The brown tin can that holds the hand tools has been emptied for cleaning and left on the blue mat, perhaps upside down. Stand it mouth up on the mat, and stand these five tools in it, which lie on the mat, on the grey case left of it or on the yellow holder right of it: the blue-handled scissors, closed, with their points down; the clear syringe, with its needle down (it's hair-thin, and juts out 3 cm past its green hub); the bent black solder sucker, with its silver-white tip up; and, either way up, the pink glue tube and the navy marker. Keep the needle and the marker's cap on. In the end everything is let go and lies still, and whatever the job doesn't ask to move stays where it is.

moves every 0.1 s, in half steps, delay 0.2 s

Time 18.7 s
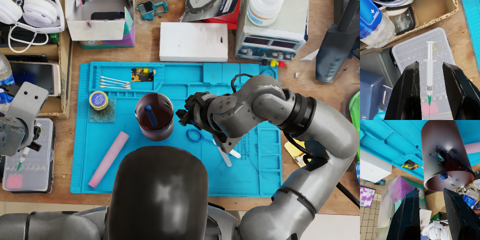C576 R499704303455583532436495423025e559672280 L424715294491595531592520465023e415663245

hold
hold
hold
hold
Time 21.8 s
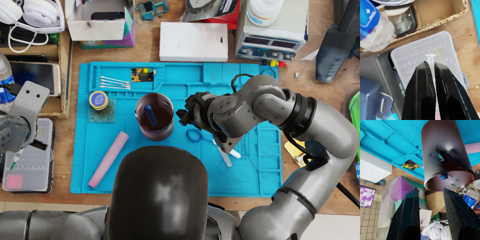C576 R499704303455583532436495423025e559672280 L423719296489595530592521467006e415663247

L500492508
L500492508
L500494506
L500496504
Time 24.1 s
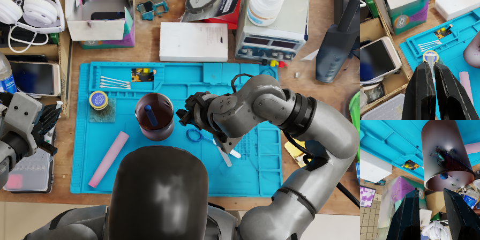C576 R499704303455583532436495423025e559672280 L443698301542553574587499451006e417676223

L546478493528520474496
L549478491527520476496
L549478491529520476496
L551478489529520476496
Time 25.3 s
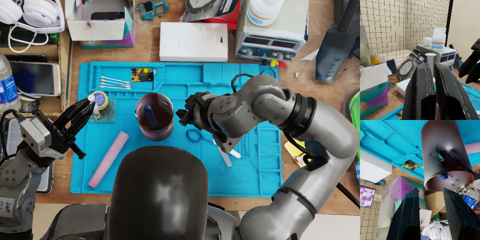C576 R499704303455583532436495423025e559672280 L462681299569477568570496428006e429704222

L549488483515514487496
L545490483511514491496
L543490484510514493496
L537492484508512492496
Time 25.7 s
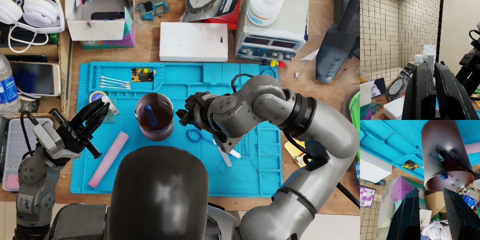C576 R499704303455583532436495423025e559672280 L469679298569461561565497424006e433710224

L533492486508510492496e500502504
L531492486506510494496e496498504
L529492486506510494496
L527492488506508494496
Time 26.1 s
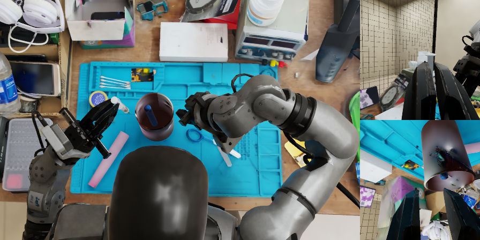C576 R499704303455583532436495423025e559672280 L472677298569456557563498422006e435712226

L525492487504508494496
L521494487502508496496
L517496487502508498496
L515496487502506500496
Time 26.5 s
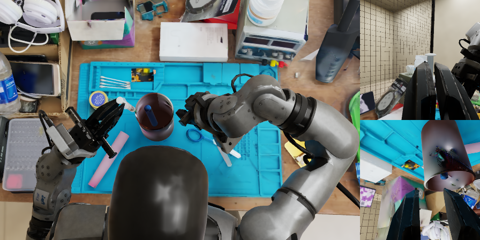C576 R499704303455583532436495423025e559672280 L475677297569452555562498421006e436713227

L515496489502506500496
L515496489502506500496
L513496489
L508496492
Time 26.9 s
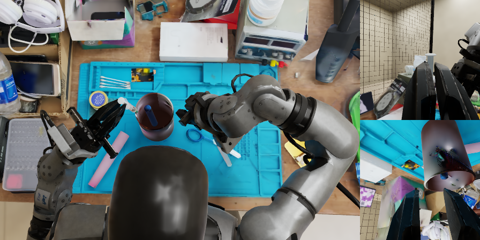C576 R499704303455583532436495423025e559672280 L476677297569452554561498421006e436713227

L504498496
hold
hold
hold
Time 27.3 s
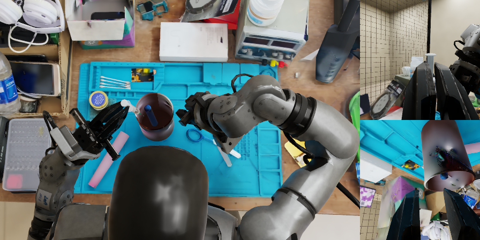C576 R499704303455583532436495423025e559672280 L477676296570451553560499420006e436713227

L498516496504500494508
L494530492509498490500
L502550500502498498500
L514562509495500510500
L521568513491500516500
L521568515489500513500
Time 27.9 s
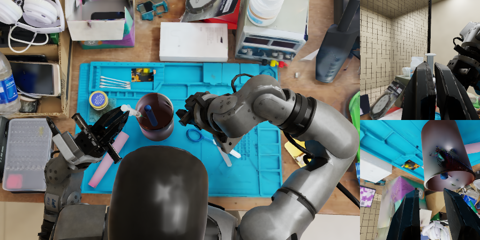C576 R499704303455583532436495423025e559672280 L477681295568448552560500420006e441715225

L521564515489500513500
L519558513491500512500
L515544511494500508500
L510536507496500504500
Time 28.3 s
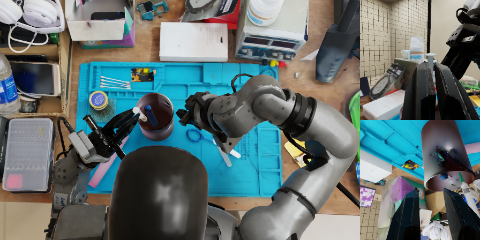C576 R499704303455583532436495423025e559672280 L480693298572458555560500420006e443716225

L508530504
L506526504498500502500
L506520502
L504514502
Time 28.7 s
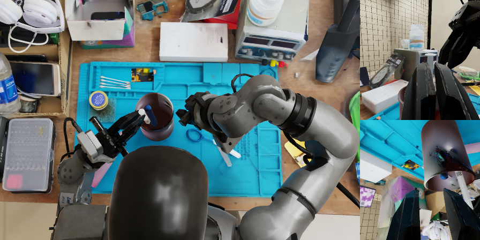C576 R499704303455583532436495423025e559672280 L482699299574462556560500420006e445717226

L504512502
L504512502
L504514500
L504512500
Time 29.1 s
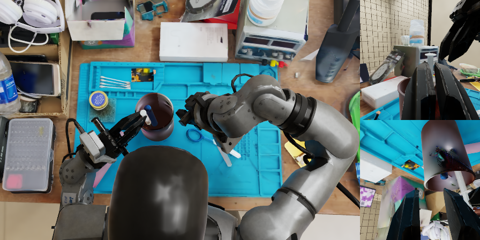C576 R499704303455583532436495423025e559672280 L482702299574463556561500420006e446717226

L504508500
L504504500500502498514
L502500500500502498513
L502498502500502498507
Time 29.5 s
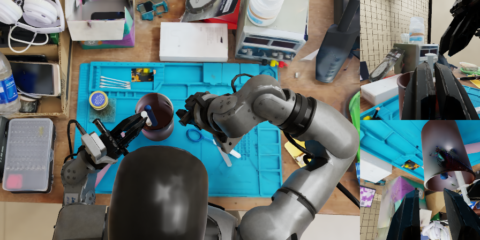C576 R499704303455583532436495423025e559672280 L482704299574463556561500420008e447718226

L502498502
hold
hold
hold
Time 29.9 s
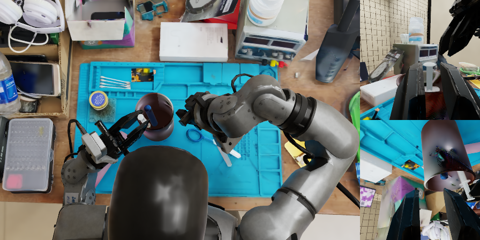C576 R499704303455583532436495423025e560672280 L482704299574463556560500420018e447718226

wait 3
R523498483 L483496485
R548496467 L466494472
R542496466 L465492476
R536498460 L475486477509502511500
R545502454498496500500 L486486473513506521500
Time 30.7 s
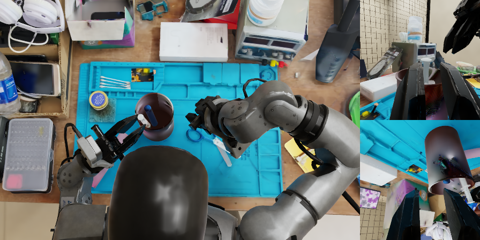C576 R504704301456583533434495425025e563672277 L481705297575464556559498419018e446716225

R540502462 L489490475511506521500
R515498479 L493488478515508525500
R498498492 L497488476516512531500
L499492474520516537500
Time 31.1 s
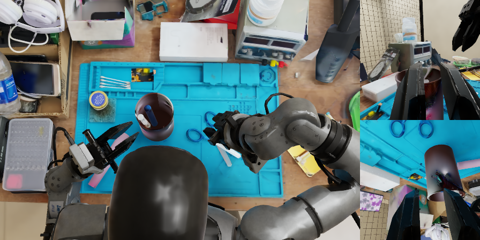C576 R512704294456584532435495424025e570671268 L478703292580467550555508417018e441713223

L501498474522518539500
L499502478524518539500
L499504482524520537500
L497506486524520537500
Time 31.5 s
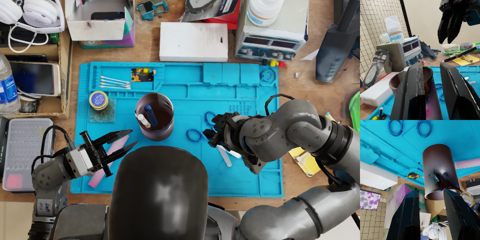C576 R512704294455583532436495423025e571671268 L478702288590479538542527413018e436711224

L497510486524520535500
L495514490524520535500
L492518492524520535500
L492520494524520535500
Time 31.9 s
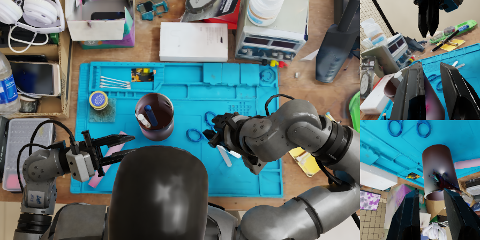C576 R512704293455584532436495423025e571671268 L479702285597493524525544414018e431709227

L490520495524520533500
L490520497524522533500
L488520497524522533500
L488520497524522533506e466468534
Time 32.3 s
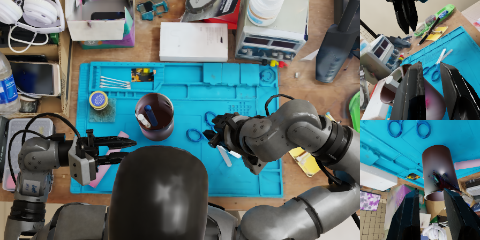C576 R512704293455584531436495423025e571671268 L479705283599509509502559419018e428708233

L490522497524522531506e464462534
L490522497524522531506
L490518499524522529500
L488520499524524531500
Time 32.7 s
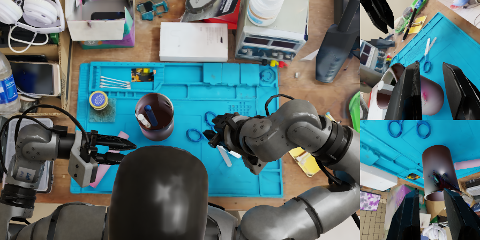C576 R512704293455584531436495423025e571671268 L477708281595530495474568432024e422704240

L486522501524524531500e478462535
L486522501524524531505e476454533
L484520501524522529505
L486518503524522527505
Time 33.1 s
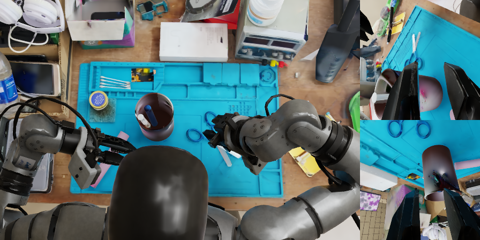C576 R512704293455584531436495423025e571671268 L476712280586548485452570448027e420700246

L484518505524524529500
L482518505524526531500e488458531
L480518503524526531500e488452527
L478520503524524529506
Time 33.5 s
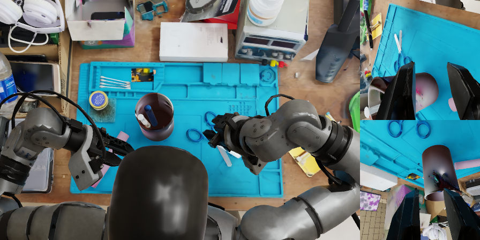C576 R512704293455584531436495423025e571671268 L474715279574564480433566467033e418695252

L482518503525524525506
L478518505526526530505e497468522
L474516506526526532500e497462522
L474518505524526529500
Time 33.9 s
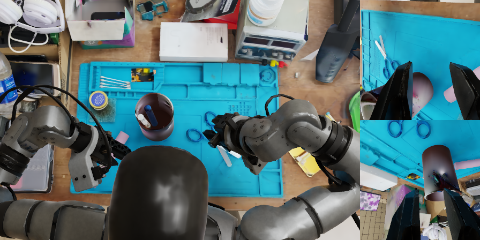C576 R512704293455584531436495423025e571671268 L472718279558578478419557488038e417689256

L476518505522526527500
L472518506524526529500
L472516506524526529500e501474516
L472516506524528529500e501470514
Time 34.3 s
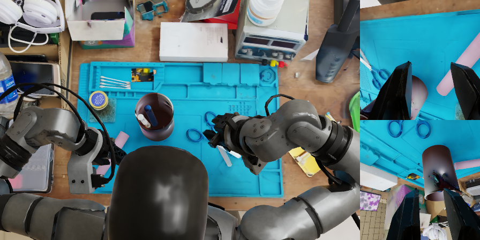C576 R512704293455584531436495423025e571671268 L468722278539590481410542510040e417685260

L471518508524528529500
L474520505521526525500
L473516508521522523500
L479512511519518519500e502484508
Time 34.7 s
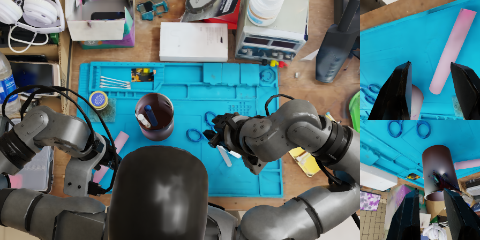C576 R512704293455584531436495423025e571671268 L463725278521597487408524531040e417681263

L483508513517514517500e502480508
L483510509513510515500
L486510505511510513500
L485508511513510513500
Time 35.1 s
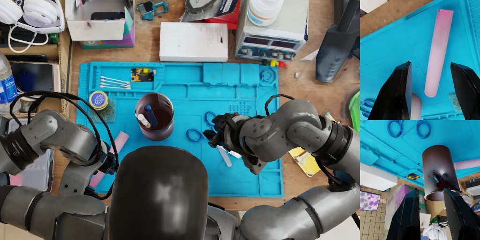C576 R512704293455584531436495423025e571671268 L461727278509599494411511544040e417680264

L487506511511508511500
L491502512510504507500e500484504
L493500514508500504500e500480502
L495500512
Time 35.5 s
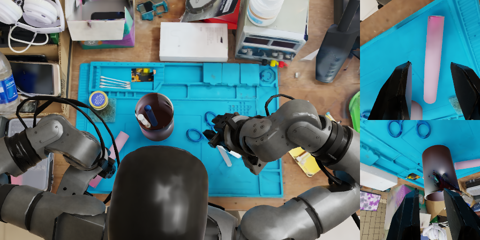C576 R512704293455584531436495423025e571671268 L459729277502600498414503551040e418680264

L498500508
L497498510
L497496512
L499496512
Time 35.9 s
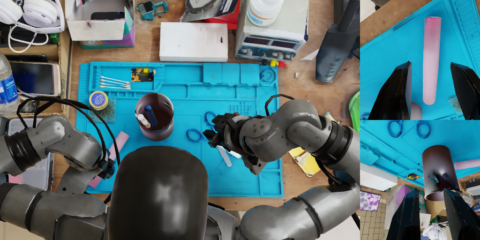C576 R512704293455584531436495423025e571671268 L458729277500600499414501551040e418678265

L499496510
L500498506
hold
hold
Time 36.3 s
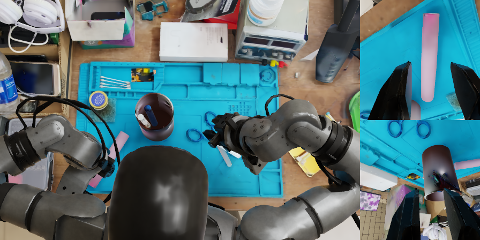C576 R512704293455584531436495423025e571671268 L458729278500600500414500551040e418678265

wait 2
L491524485
L482546471
L483538477
L493524490
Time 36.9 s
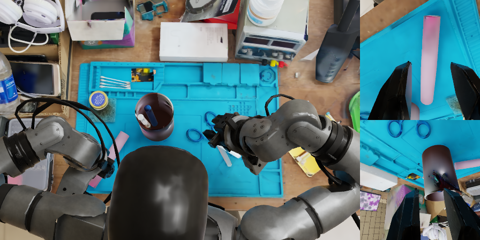C576 R512704293455584531436495423025e571671268 L457731276500600499413501549040e417678264

L495520490
L493520486
L496512492
L500504496500500500460
